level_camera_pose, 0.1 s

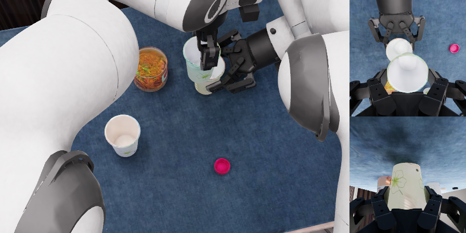R 75 982 568, -85 50 -18, 20 0 -98, 60. L 53 839 542, 0 100 -1, 17 -1 -99, 68. Camera 1038, 0 90 43, 100 0 0
R519745392415550482520500402060 L513710385500600499517499401068

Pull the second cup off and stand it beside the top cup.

R519745392415550482520499402060 L507713375500600499517499401068
